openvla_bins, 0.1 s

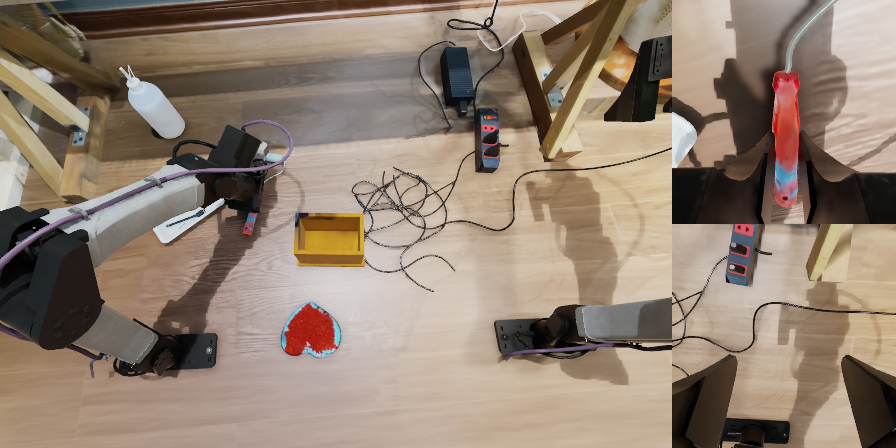R 472 -179 473, -3 -28 96, 99 -15 -1, 86. L -199 -47 742, 8 -3 100, 98 19 -7, 18. Camera 708, -2 -31 -95

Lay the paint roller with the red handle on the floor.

128 128 128 128 128 128 255 128 128 129 129 128 127 104
